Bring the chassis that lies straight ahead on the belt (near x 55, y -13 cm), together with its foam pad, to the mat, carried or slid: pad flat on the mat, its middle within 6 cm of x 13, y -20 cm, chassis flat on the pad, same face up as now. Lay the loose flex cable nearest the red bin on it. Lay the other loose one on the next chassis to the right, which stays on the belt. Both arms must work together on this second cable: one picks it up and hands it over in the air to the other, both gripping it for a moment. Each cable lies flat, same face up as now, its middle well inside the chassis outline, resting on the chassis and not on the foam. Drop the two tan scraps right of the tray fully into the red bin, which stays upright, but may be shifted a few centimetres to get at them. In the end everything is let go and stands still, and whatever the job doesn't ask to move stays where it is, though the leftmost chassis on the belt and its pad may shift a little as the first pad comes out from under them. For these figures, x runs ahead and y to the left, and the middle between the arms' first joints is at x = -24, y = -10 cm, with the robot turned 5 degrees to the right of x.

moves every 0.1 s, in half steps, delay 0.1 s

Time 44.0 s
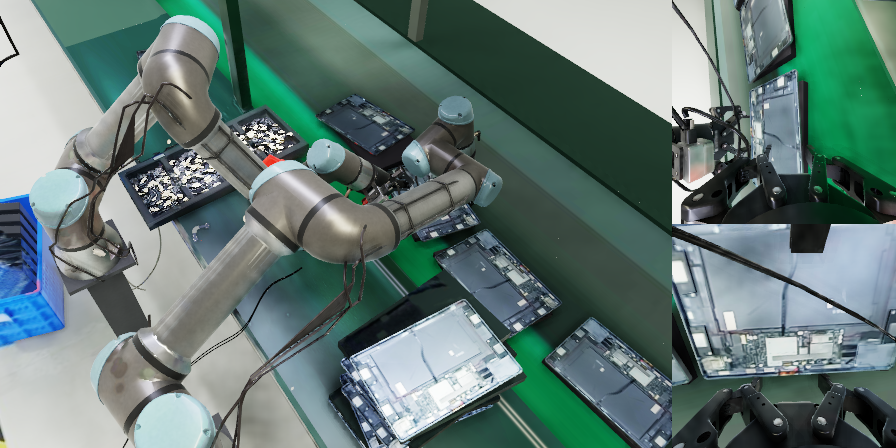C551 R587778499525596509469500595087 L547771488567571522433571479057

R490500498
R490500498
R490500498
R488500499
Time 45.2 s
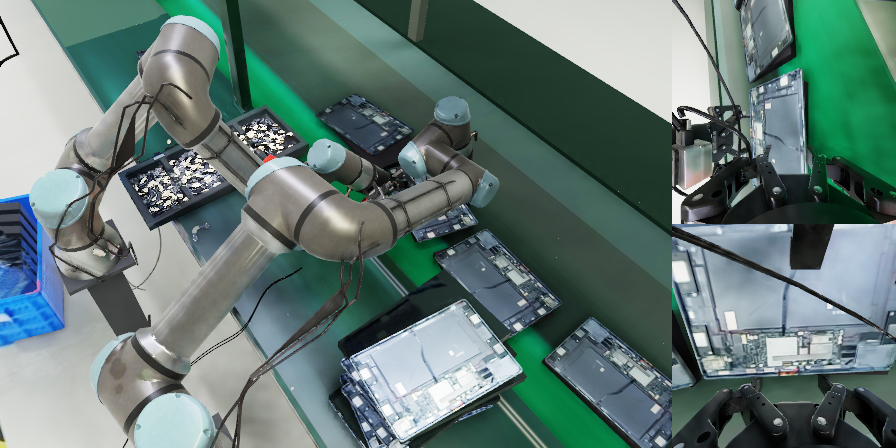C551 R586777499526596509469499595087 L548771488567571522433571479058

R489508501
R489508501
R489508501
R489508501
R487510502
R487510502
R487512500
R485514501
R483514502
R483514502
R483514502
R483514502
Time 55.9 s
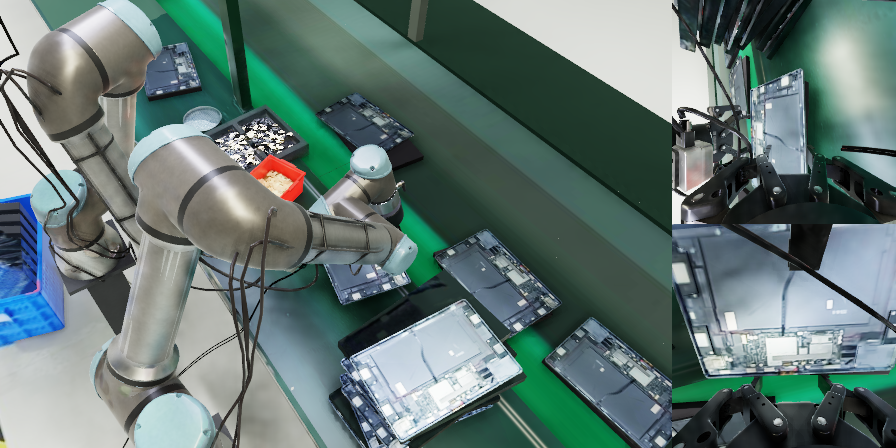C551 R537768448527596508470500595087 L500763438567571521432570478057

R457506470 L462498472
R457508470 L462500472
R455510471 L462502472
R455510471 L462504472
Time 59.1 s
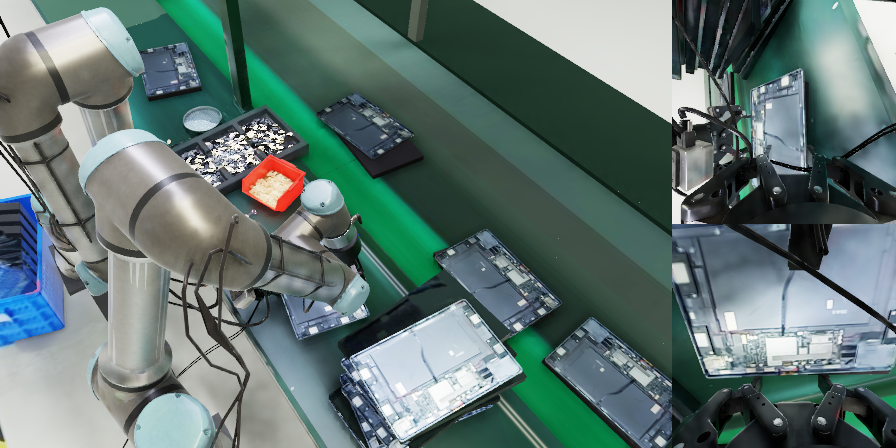C551 R514774431527596509470500595087 L477769421567571521432570478057

R491512495 L497506499
R491514495 L497506499
R491514495 L497506499
R492512497 L497504499
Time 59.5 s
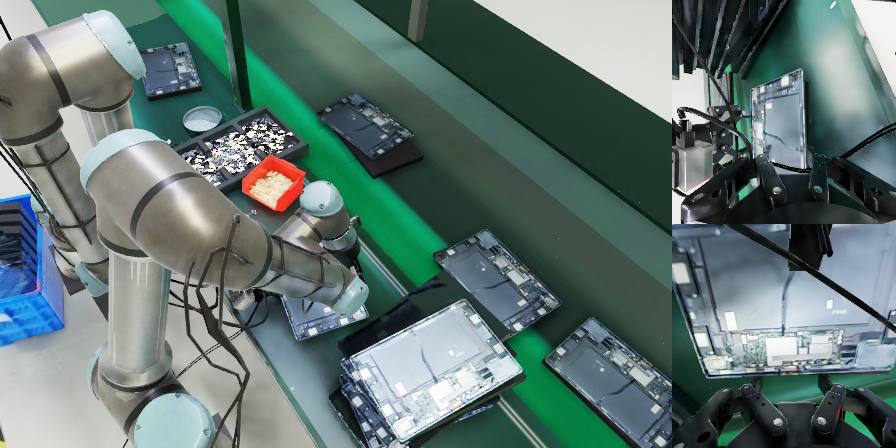C551 R514775431527596509470500595087 L476770420567571521432570478057

R494510496
R495508498
R495508498
R495506498
R495506498
R495506498
R495506498
R496506500
R503504501 L495496498
R511502504 L489494496
R516498506 L482492495
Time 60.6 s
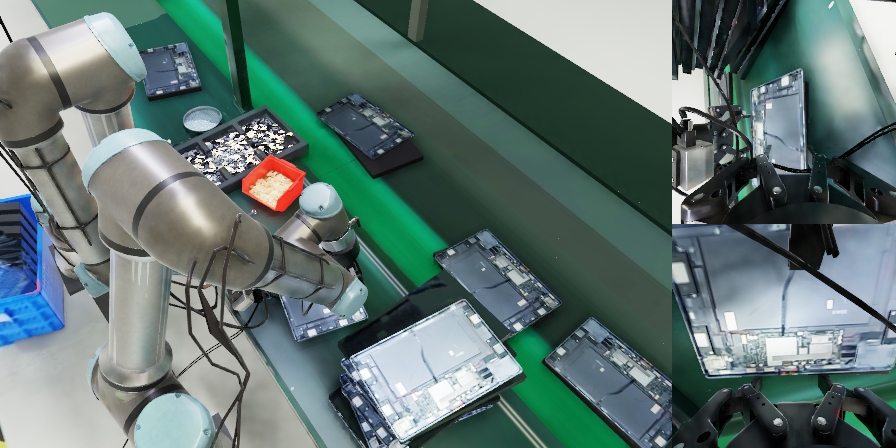C551 R514776431527596508470500595087 L476770420567571521433570478057

R524492508 L479488492
R521466508 L480468494
R517442507 L485450496
R515418513509494509492 L487438504501506511500
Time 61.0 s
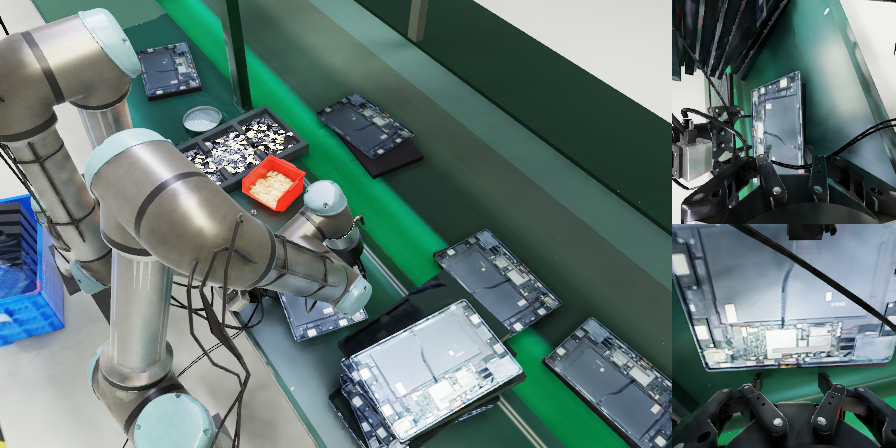C551 R516775431526596508470500595087 L474768419567571522433570478057

R516404519517488516492 L487432511500510522500
R515412522519484522483 L490440511498514528500
R514424524520484524483 L491450513497514530500
R513438523519484522491 L491460513496514529500
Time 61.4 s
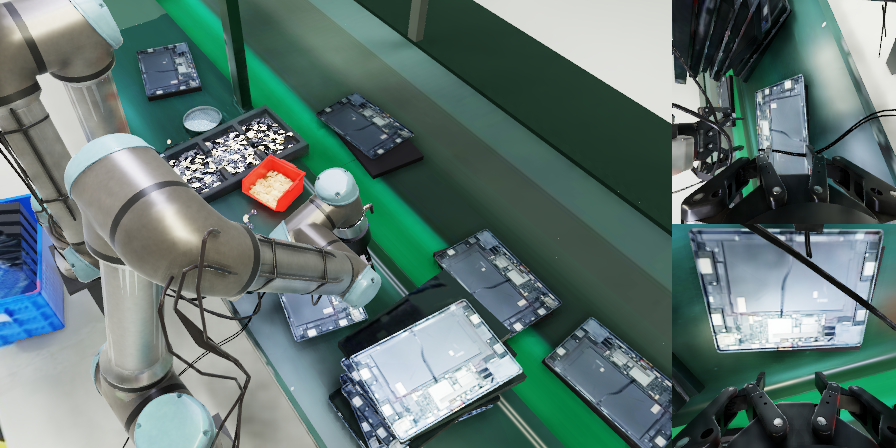C551 R518765433521597514466494594079 L472761420563576519427565480057

R512446521518484520491 L491468513495514527500
R511456519517486516500 L493474512496512524500
R510458517517488516491 L493476512497512521500
R510458517517488516491 L493478512498510523500
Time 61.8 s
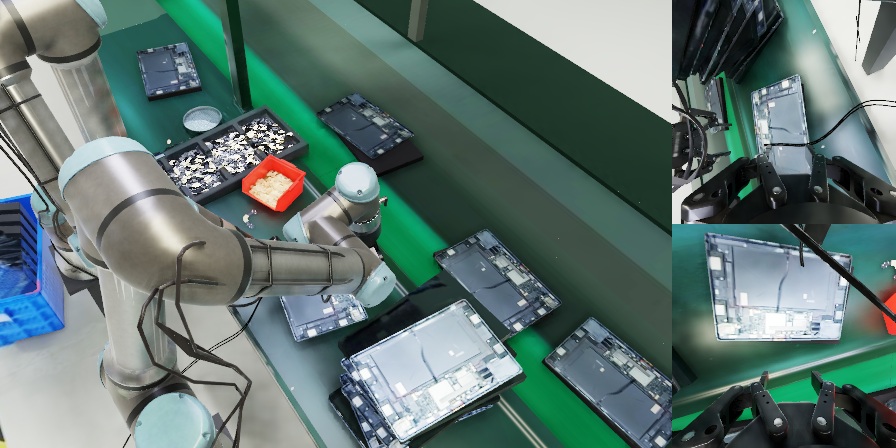C551 R519758436511597523461483591070 L471757422554583515419556484057

R511458519517488516491 L493478512496512524500
R511456519518486518490 L493476512496512524500
R510462517515488517500 L494478510497510521500
R510460517515488517491 L494478510497510521500
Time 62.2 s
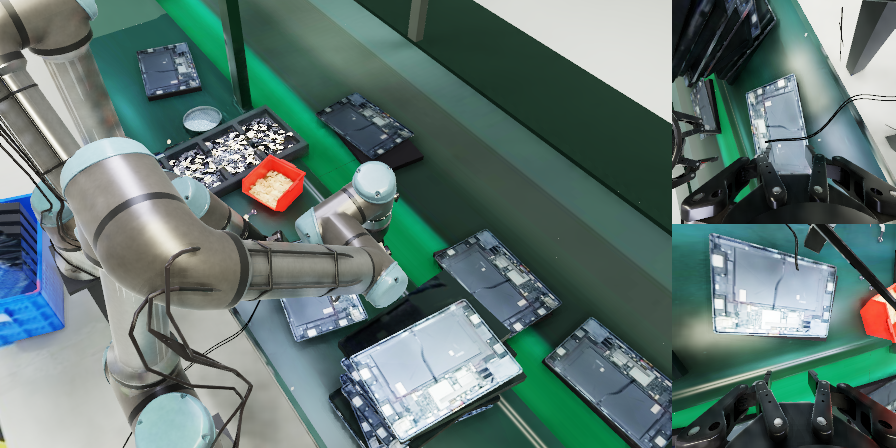C551 R520753438503595530458474587060 L470755423546588512413548487057

R510460517515488517491 L494478510497510521500
R511458519515486517491 L492476511496512524500
R511456519518486518490 L493476512496512524500
R510462517514488515500 L492478511497512521500
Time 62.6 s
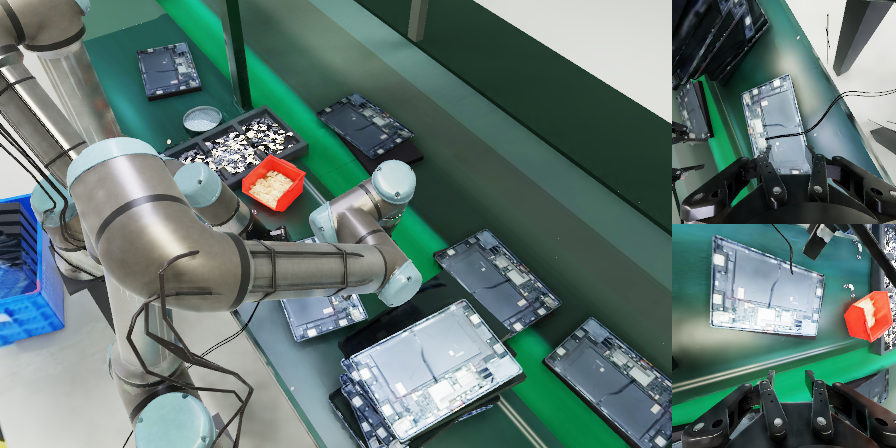C551 R522747441493593536455465582051 L469752424537592508408538491057

R510462517515488517490 L492478511497512521500
R510462517515488517491 L492478511498512523500
R510460517517486516492 L493476512496512524500
R511458519518486518492 L493476512497512526500
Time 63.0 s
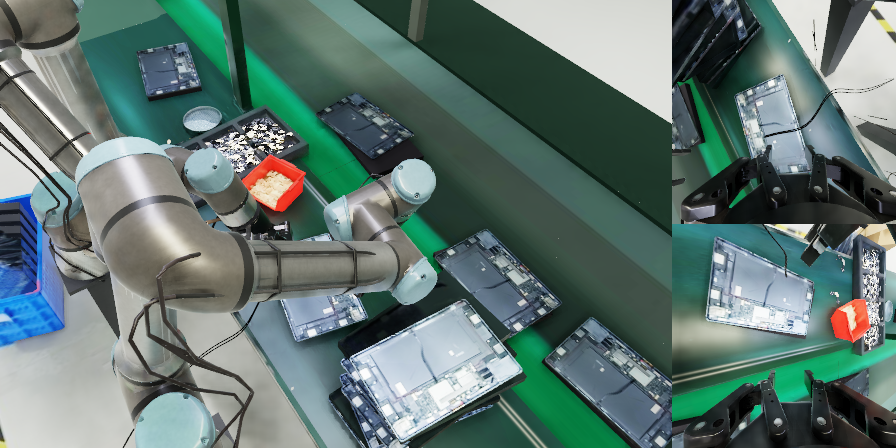C551 R523743442486590541454457578046 L469750426530595506405530495057

R509464518515488517500 L494478512497510521500
R509464518515488517491 L495484509497508517500
R510466515514488515491 L496490506498504510500
R510466515514490515491 L497494504498502505500
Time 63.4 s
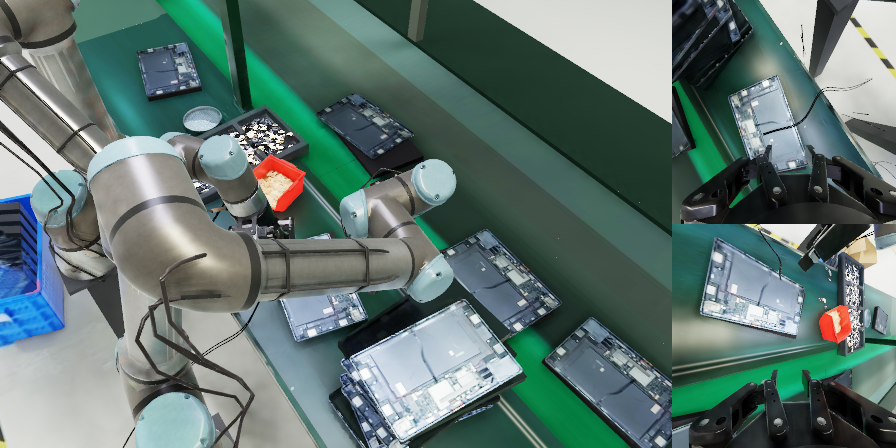C551 R524738445477586546453449572042 L468748427521598504402521499057

R509468514513490514490
R509470514511490515500
R508474512511492513500
R507478510510492511500
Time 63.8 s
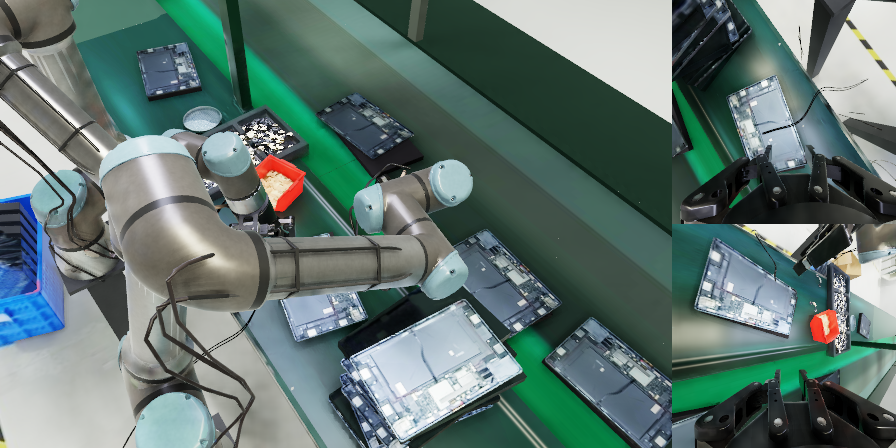C551 R525734446470582550453442567032 L468747427519598503402519499057

R507480510509494509492
R504482509508494507492
R504484509506494508492
R503486507506494508490
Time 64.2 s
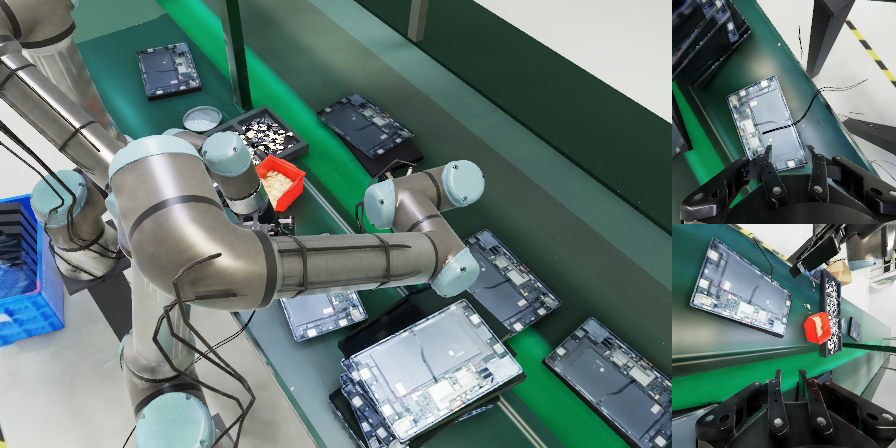C551 R526731447466578552454438563028 L468747427519598503402519499057

R505486506506494508500
R505488506505496506500
R505490506505496506500
R503490505504496505500
